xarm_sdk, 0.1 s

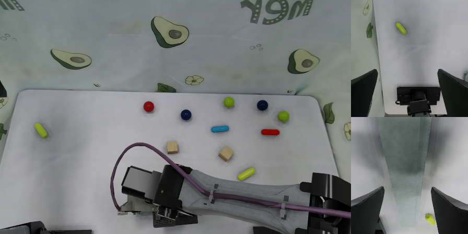R 102 -38 34, 0 0 -100, 100 6 0, 67. L 277 358 309, 47 -1 -88, 0 -100 1, 87. Camera 42 2 729, 39 -2 -92, -2 -100 1
right.set_servo_cartesian([102.2, -38.2, 33.9, 179.8, 0.0, 93.5])
right.set_gripper_position(659)
left.set_servo_cartesian([277.5, 358.4, 309.4, 179.2, -28.2, 0.5])
left.set_gripper_position(850)

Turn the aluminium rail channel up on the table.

right.set_servo_cartesian([101.1, -40.4, 17.2, 179.9, 0.7, 93.8])
right.set_gripper_position(660)
left.set_servo_cartesian([277.5, 358.4, 309.5, 179.2, -28.2, 0.5])
